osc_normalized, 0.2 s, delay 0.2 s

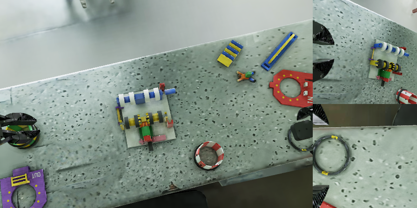R 267 -542 54, 1 0 -100, 100 7 1, 105. L 401 301 212, 14 -56 -82, -97 -25 0, 26. Camera 148 -13 1018, 31 -5 -95, -17 -99 0

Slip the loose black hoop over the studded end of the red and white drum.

[-0.003, -0.027, -0.006, -0.002, 0.001, 0.019, -0.99, 0.000, 0.000, 0.000, 0.000, 0.000, 0.000, 0.48]
